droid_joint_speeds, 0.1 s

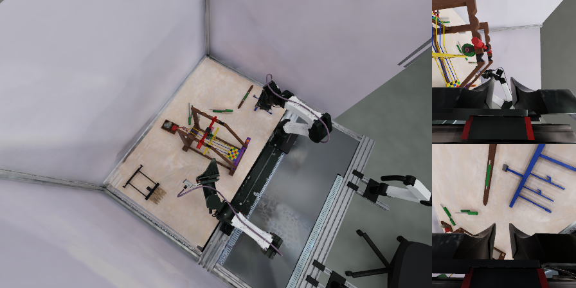R joints -19 54 38 -45 4 54, 217 -359 106, 44 -21 -87, -88 -31 -37, 32. L joints -3 41 41 5 43 -87, 239 151 368, 70 -71 5, -11 -4 99, 38. Camera 128 300 1298, 15 -24 -96, -84 -54 1

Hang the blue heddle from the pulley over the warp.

[0.01, 0.30, 0.04, 0.11, 0.43, 0.13, 0.65, -1.02, -0.04, 0.55, -0.55, -1.43, 0.12, 0.57]
